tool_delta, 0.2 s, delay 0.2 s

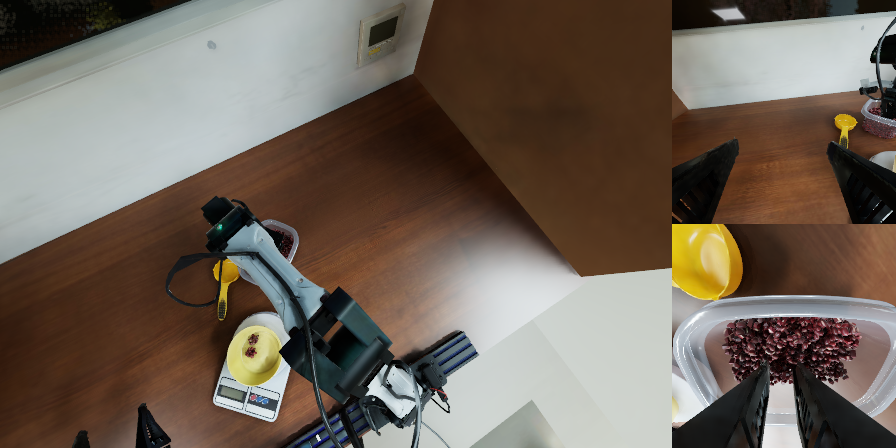R -165 658 117, -1 100 1, 41 -1 91, 22. L -384 543 -197, -41 11 91, 91 9 40, 96. Camera 718, 0 95 30, 100 0 0

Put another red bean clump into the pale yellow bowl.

R492498528501497499499 L500500500500500500501
